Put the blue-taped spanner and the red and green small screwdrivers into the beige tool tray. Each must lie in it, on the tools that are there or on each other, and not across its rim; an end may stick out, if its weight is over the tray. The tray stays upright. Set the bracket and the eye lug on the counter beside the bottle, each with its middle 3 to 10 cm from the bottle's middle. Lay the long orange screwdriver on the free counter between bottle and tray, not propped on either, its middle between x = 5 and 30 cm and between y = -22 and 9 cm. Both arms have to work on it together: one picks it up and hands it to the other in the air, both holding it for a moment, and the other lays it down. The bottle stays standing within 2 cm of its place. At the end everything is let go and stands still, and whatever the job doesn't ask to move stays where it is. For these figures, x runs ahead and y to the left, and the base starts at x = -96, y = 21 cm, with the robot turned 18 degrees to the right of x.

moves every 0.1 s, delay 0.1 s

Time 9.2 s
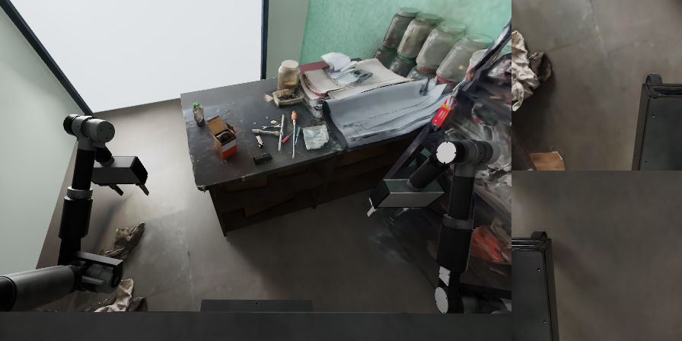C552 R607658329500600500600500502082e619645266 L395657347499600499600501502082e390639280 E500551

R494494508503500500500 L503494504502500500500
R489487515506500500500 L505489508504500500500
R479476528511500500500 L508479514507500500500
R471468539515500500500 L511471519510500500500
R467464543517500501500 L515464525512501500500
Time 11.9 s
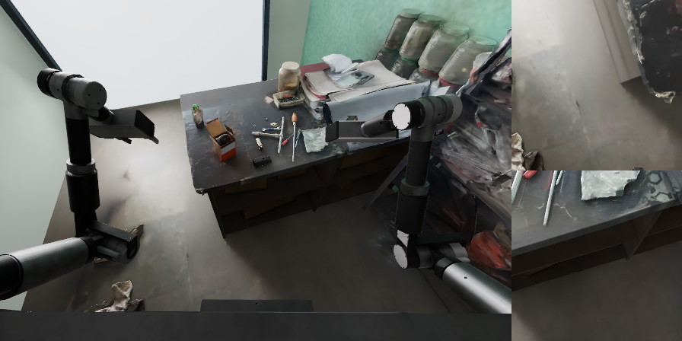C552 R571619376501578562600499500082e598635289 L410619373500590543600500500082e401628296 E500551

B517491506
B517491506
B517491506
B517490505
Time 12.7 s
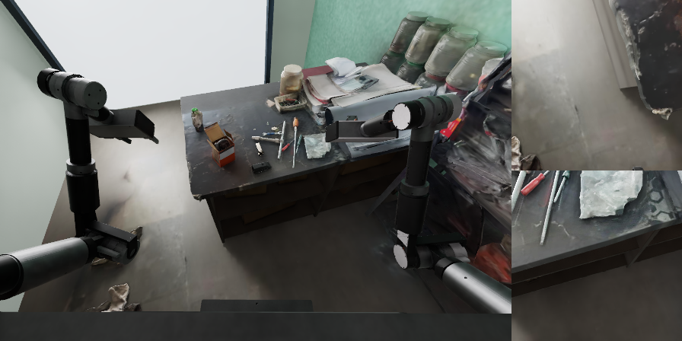C552 R571619376501578562600499500082e598635289 L410619373500590543600500500082e401628296 E500551

B517490506
B517490506
B517490506
B517490506
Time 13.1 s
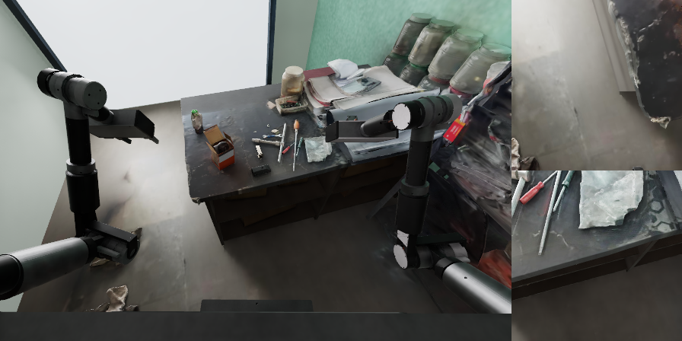C552 R571619376501578562600499500082e598635289 L410619373500590543600500500082e401628296 E500551

B517490505
B517490505
B517491505
B517491506
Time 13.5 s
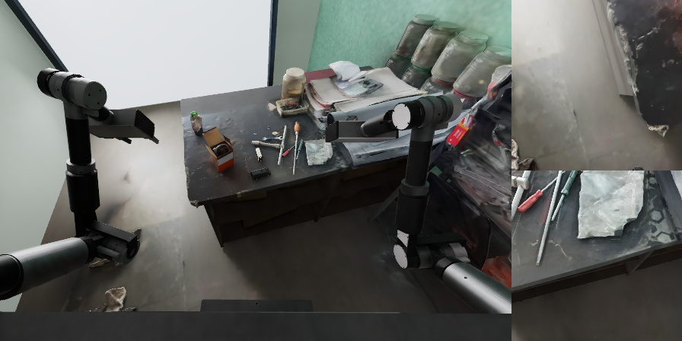C552 R571619376501578562600499500082e598635289 L410619373500590543600500500082e401628296 E500551

B517491506
B517490506
B517490506
B517490506
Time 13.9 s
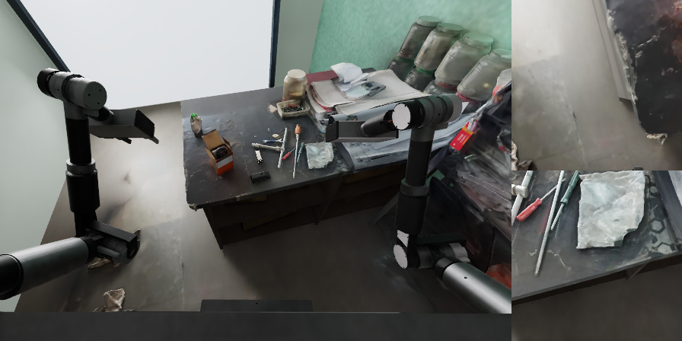C552 R571619376501578562600499500082e598635289 L410619373500590543600500500082e401628296 E500551

B518490506
B518490506
B518490505
B517490505
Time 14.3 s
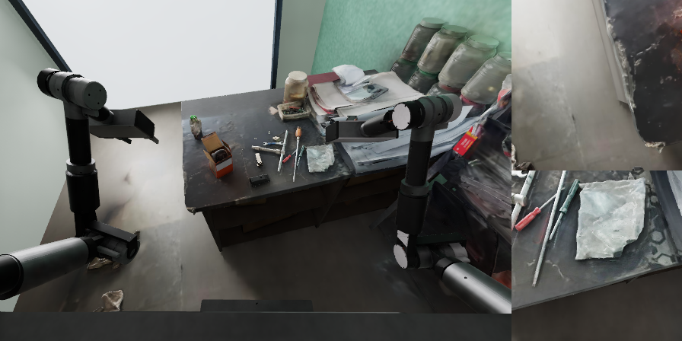C552 R571619376501578562600499500082e598635289 L410619373500590543600500500082e401628296 E500551

B517490506
B517490506
B517490506
B517490506
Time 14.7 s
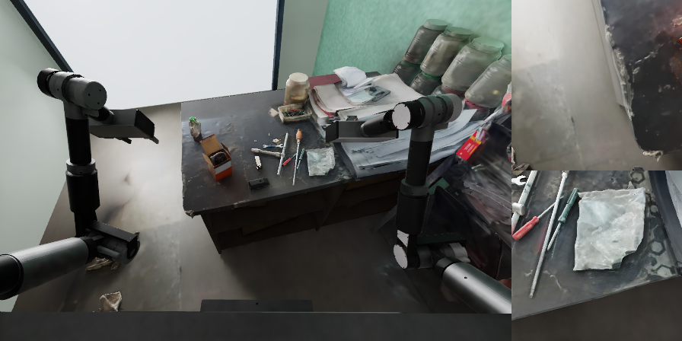C552 R571619376501578562600499500082e598635289 L410619373500590543600500500082e401628296 E500551

B517490505
B517490505
B517490506
B517491506
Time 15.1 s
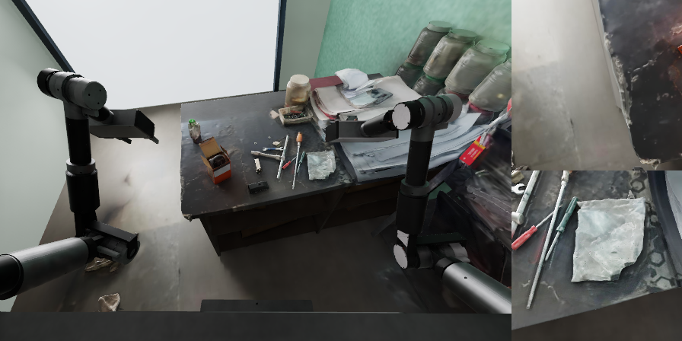C552 R571619376501578562600499500082e598635289 L410619373500590543600500500082e401628296 E500551

B517491506
B517491506
B517490505
B517490505
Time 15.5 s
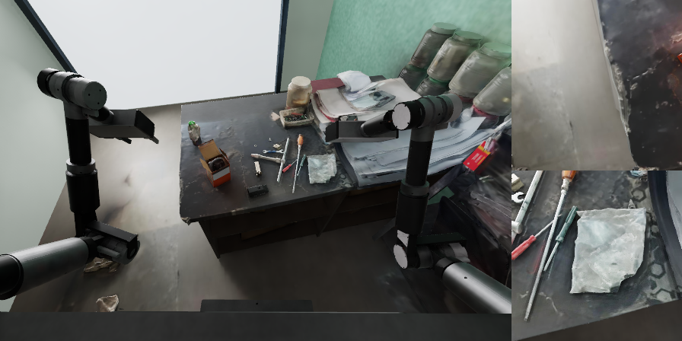C552 R571619376501578562600499500082e598635289 L410619373500590543600500500082e401628296 E500551

B517490506
B517490506
B517490506
B517490506
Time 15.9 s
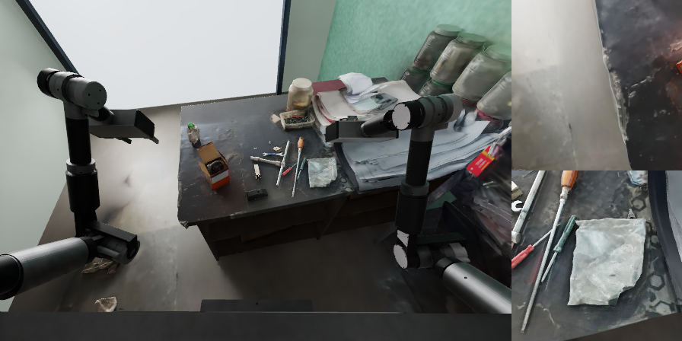C552 R571619376501578562600499500082e598635289 L410619373500590543600500500082e401628296 E500551

B517490506
B518490505
B518490505
B518490505
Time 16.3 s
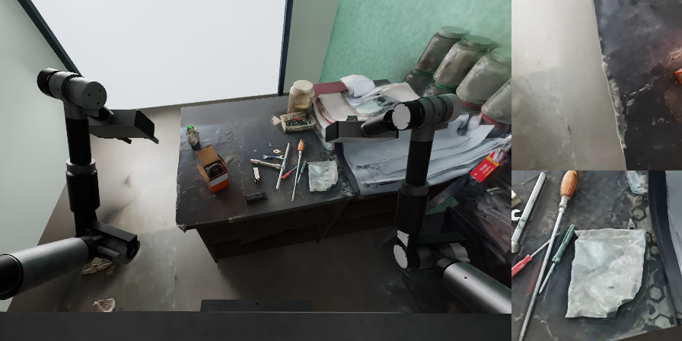C552 R571619376501578562600499500082e598635289 L410619373500590543600500500082e401628296 E500551

B517490506
B517490506
B517490506
B517490506
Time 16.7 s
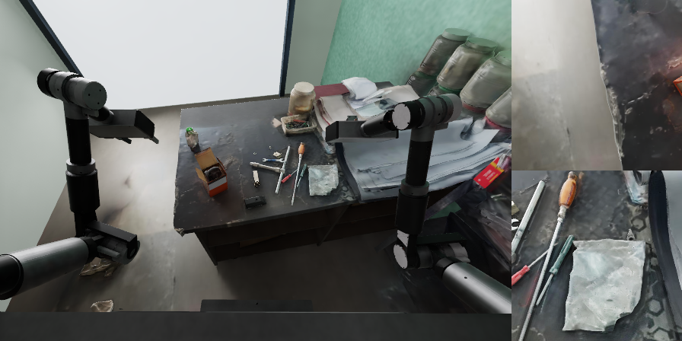C552 R571619376501578562600499500082e598635289 L410619373500590543600500500082e401628296 E500551

B517490506
B517490506
B517490505
B517490505
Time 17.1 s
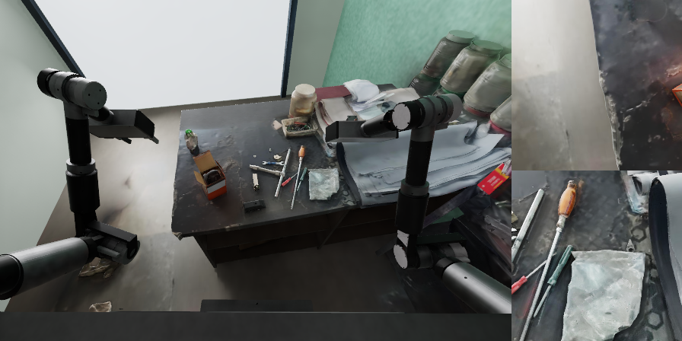C552 R571619376501578562600499500082e598635289 L410619373500590543600500500082e401628296 E500551

B517490506
B517490506
B517490506
B517491506
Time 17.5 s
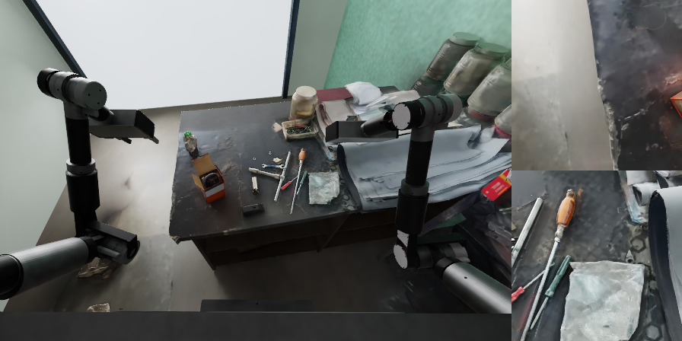C552 R571619376501578562600499500082e598635289 L410619373500590543600500500082e401628296 E500551

B517491506
B517490505
B517490505
B517490505
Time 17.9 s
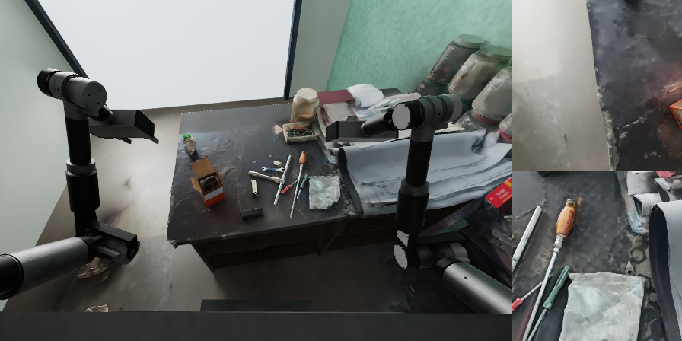C552 R571619376501578562600499500082e598635289 L410619373500590543600500500082e401628296 E500551

B517490506
B517490506
B517490506
B517490506
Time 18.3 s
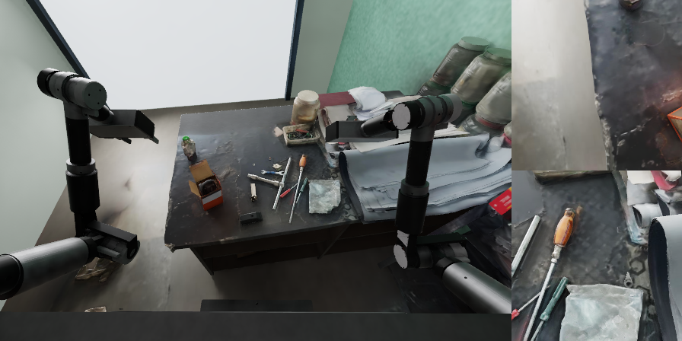C552 R571619376501578562600499500082e598635289 L410619373500590543600500500082e401628296 E500551

B517490506
B517490506
B517490505
B517490505
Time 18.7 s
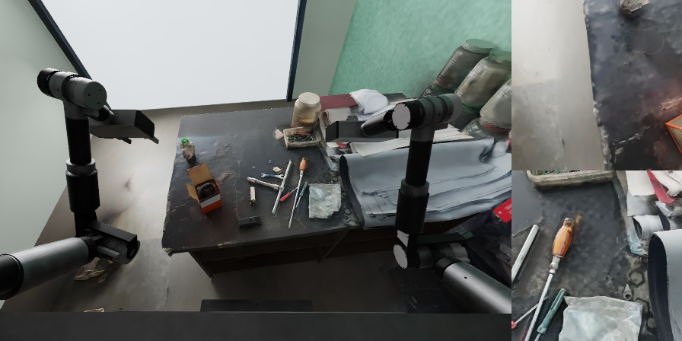C552 R571619376501578562600499500082e598635289 L410619373500590543600500500082e401628296 E500551

B517490505
B517490506
B517490506
B517490506
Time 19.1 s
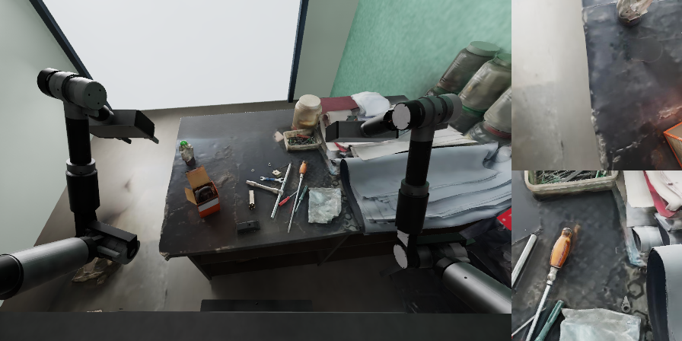C552 R571619376501578562600499500082e598635289 L410619373500590543600500500082e401628296 E500551

B517490506
B517490506
B517490506
B517490505
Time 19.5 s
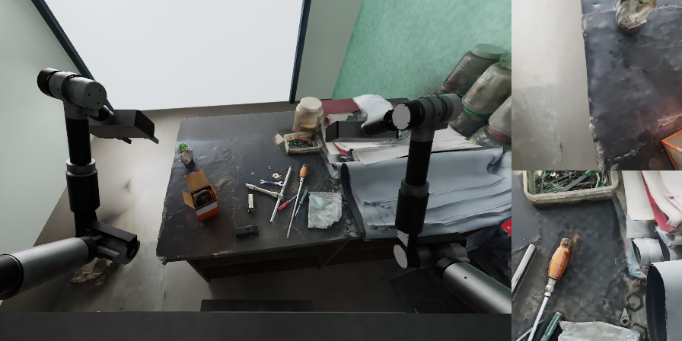C552 R571619376501578562600499500082e598635289 L410619373500590543600500500082e401628296 E500551

B517490505
B517490506
B517490506
B517490506
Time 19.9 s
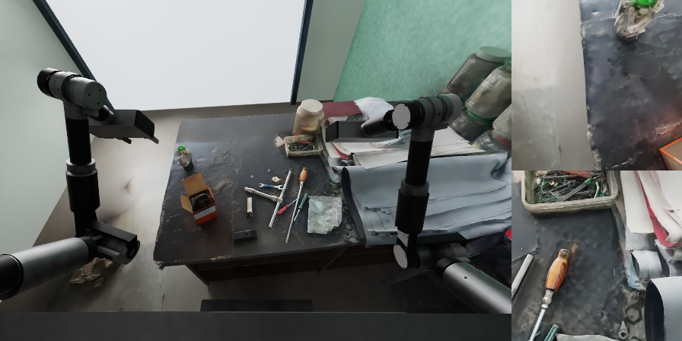C552 R571619376501578562600499500082e598635289 L410619373500590543600500500082e401628296 E500551

B517490506
B517490506
B517490505
B517490505
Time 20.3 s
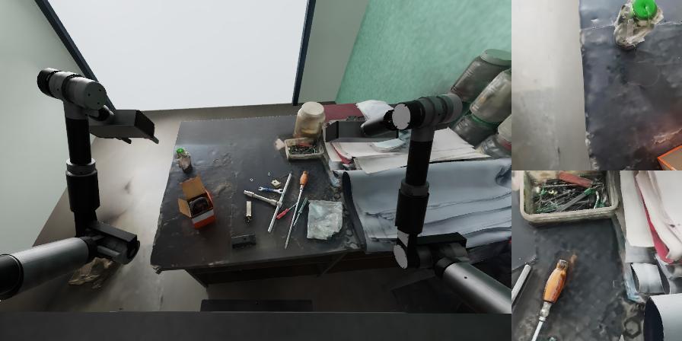C552 R571619376501578562600499500082e598635289 L410619373500590543600500500082e401628296 E500551

B517490505
B517490506
B517490506
B517490506
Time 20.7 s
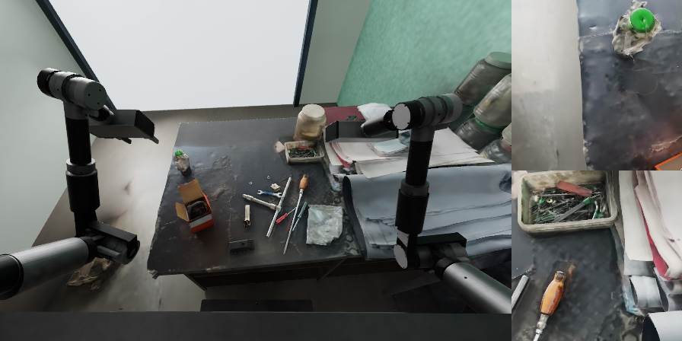C552 R571619376501578562600499500082e598635289 L410619373500590543600500500082e401628296 E500551

B517490506
B517490506
B517490506
B517490506
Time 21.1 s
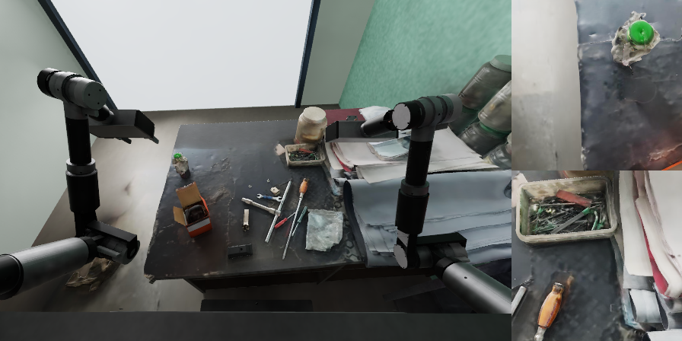C552 R571619376501578562600499500082e598635289 L410619373500590543600500500082e401628296 E500551

B517490505
B517490505
B517490506
B517490506
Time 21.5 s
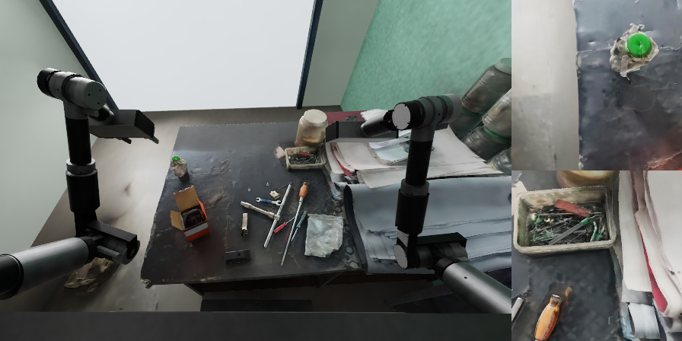C552 R571619376501578562600499500082e598635289 L410619373500590543600500500082e401628296 E500551

B517490506
B517490506
B517490506
B517490506
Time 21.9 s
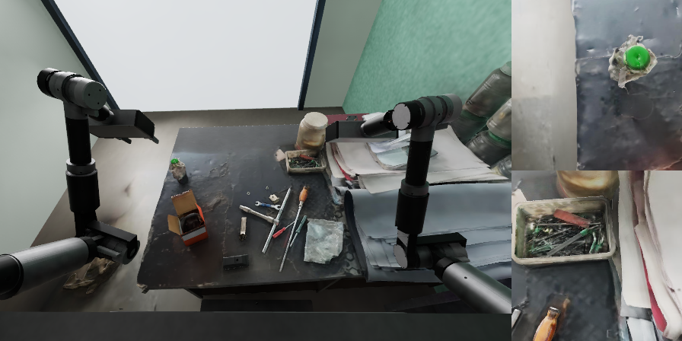C552 R571619376501578562600499500082e598635289 L410619373500590543600500500082e401628296 E500551

B517490506
B517490505
B517490505
B513493504
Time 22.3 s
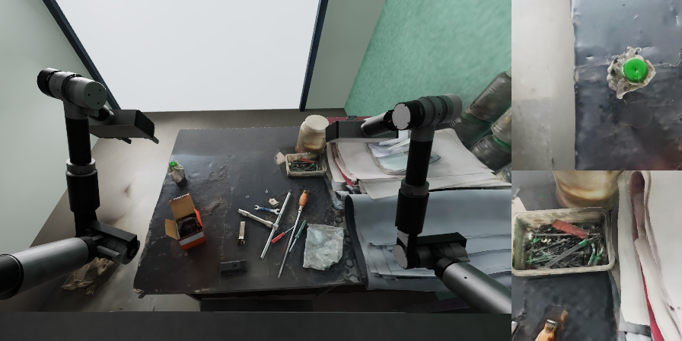C552 R571619376501578562600499500082e598635289 L410619373500590543600500500082e401628296 E500551

B508495503
B504497501
hold
hold
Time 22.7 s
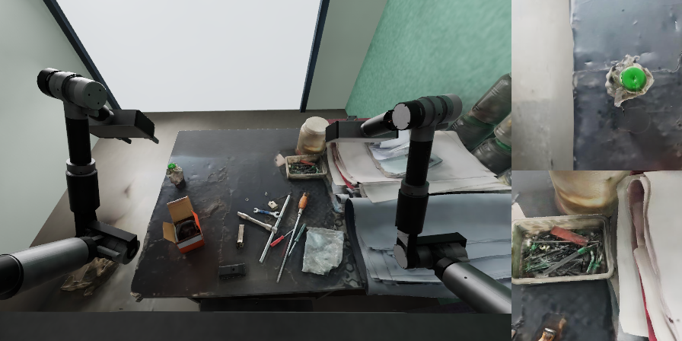C552 R571619376501578562600499500082e598635289 L410619373500590543600500500082e401628296 E500551

hold
R496507495496502501466
R492516491492504502466
R483530483486507503489
R477541476482510504500
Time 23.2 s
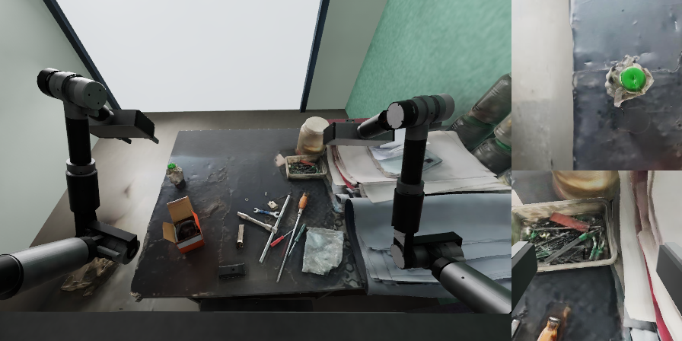C552 R569624374502583555600501494050e595634289 L410619373500590543600500500082e401628296 E500551

R472546473479511505500
R471549471477512505500
R471547472479512504500
R473545473480511504500
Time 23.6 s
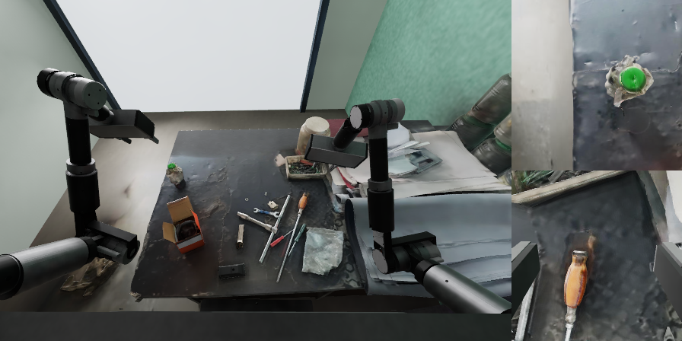C552 R558644363504596527597503476049e583635286 L410619373500590543600500500082e401628296 E500551

R478537478483509504500
R482529482486507503500e492499498
R488519488490504502500e499499501
R494512493494503501500
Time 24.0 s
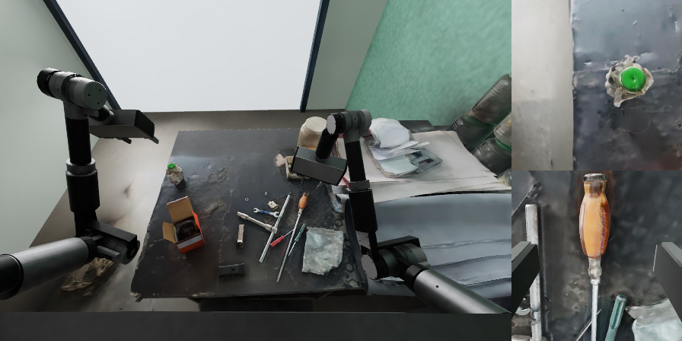C552 R549659354501600503593500463049e576635283 L410619373500590543600500500082e401628296 E500551

R497506497498502501500
R499501499
hold
hold
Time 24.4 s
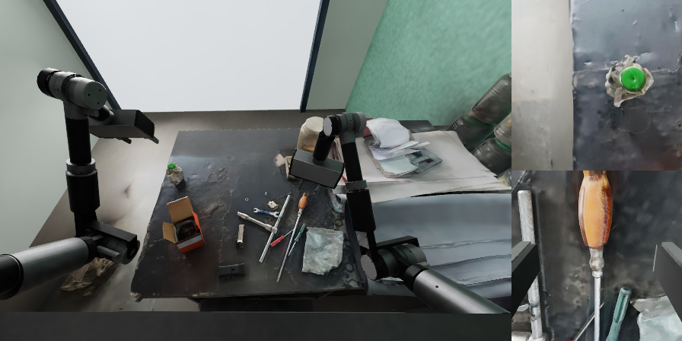C552 R549661352500600500592500461049e576635283 L410619373500590543600500500082e401628296 E500551

hold
R499511499
R499522499
R499531497
R498536497
R499537497e511509490
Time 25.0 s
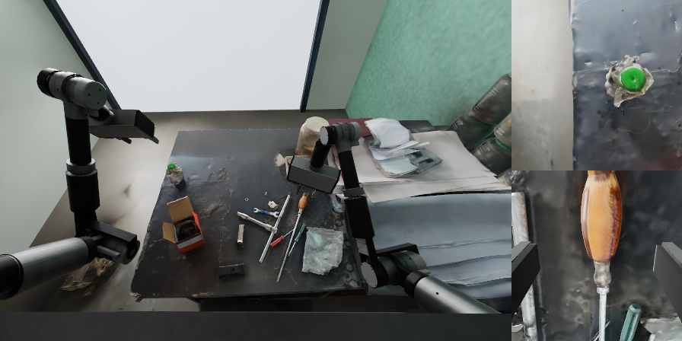C552 R548670352499600500592501461049e576637279 L410619373500590543600500500082e401628296 E500551

R500536498e512508492
R502527499
R500518498
R500509499
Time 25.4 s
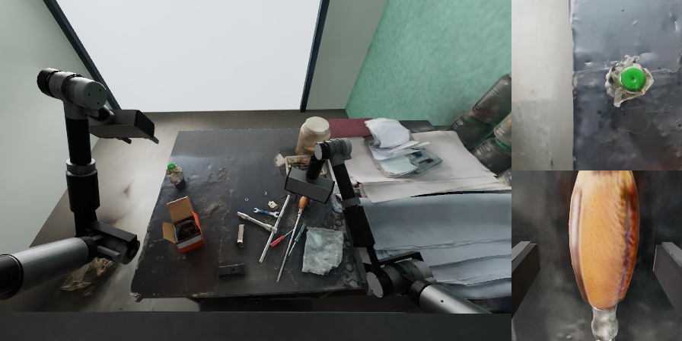C552 R547683352499600500592501461049e579641275 L410619373500590543600500500082e401628296 E500551

R501503499
R500500500
hold
hold
R500500500500500499460
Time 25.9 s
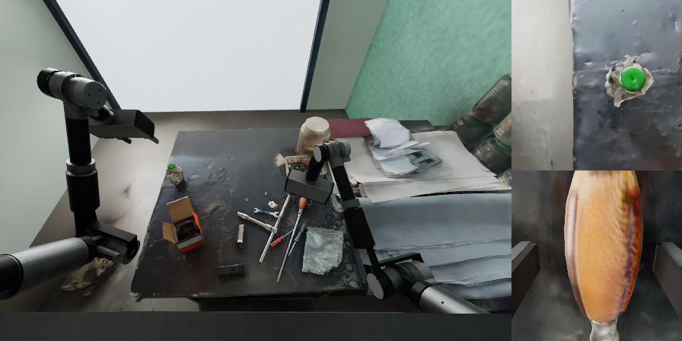C552 R547685352499600500592500461049e580641274 L410619373500590543600500500082e401628296 E500551

R500500500500500499460
R500499500500500500474
R500499500499500500474
R500500500500500500474
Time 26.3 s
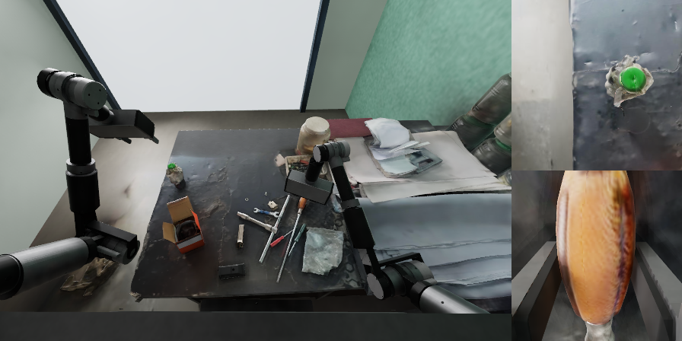C552 R547685351500600499592500461027e580641274 L410619373500590543600500500082e401628296 E500551

hold
hold
hold
hold
R500491500 L510503499500505500460
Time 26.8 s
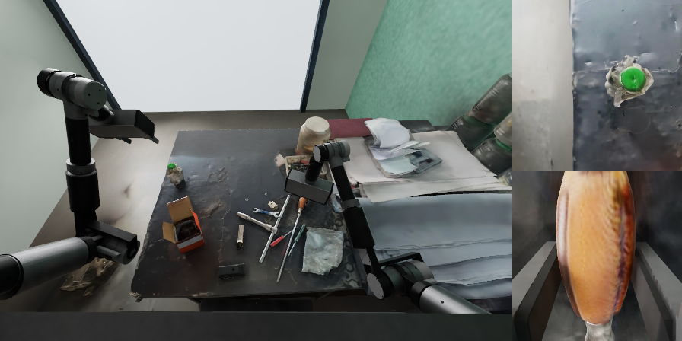C552 R547685352500600500592500461027e579641275 L410619373500590543600500500082e401628296 E500551

R500483500 L520506499499510500460
R500471501500501500490 L537510498499519501473
R500462501500503500490 L550514497499526501484
R499466503501508500490 L556517496498529501494
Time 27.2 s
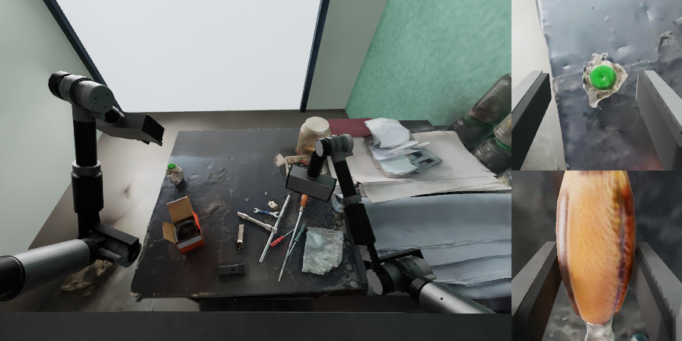C552 R548677351501600498592499460027e579639277 L421622373508590542598501479035e403629296 E500551

R499474502501512500490e499492512 L559517496497530502500
R492481507500514500490e496490513 L560517496498531502500
R487486514500514500490 L560517496498531502500
R476491521500519500490 L559517495498530502500
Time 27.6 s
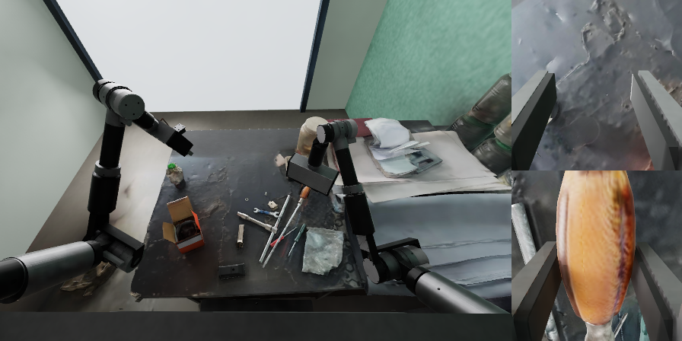C552 R546666354501600499581498441027e575634284 L450631371524592529574502433032e407628296 E500551

R468495526500524500490 L559517496498530502500
R464497528500525501490e478475520 L558519496498530502500
R464499529500525501490e483473522 L558519496498531501500e506481518
R470499528501523500490 L551527498498523501500e504485514
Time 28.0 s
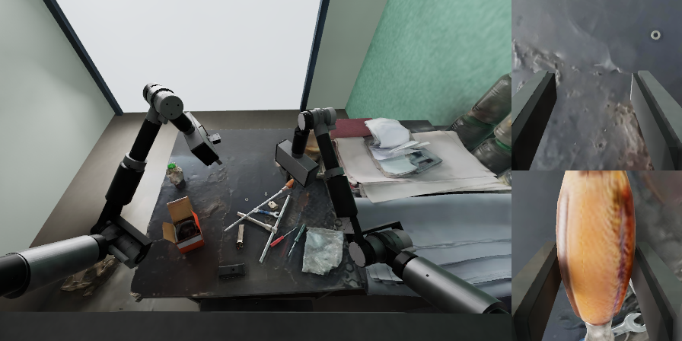C552 R534666364500600499556499417027e566626290 L473638369532593515541501409032e411625300 E500551

R471499525500521500490 L542534500499514502500
R476499520500517500490 L528536500499507501500
R480498516500513500490e496479516 L517534500
R486499511500509500490e502485514 L508525500e494502499
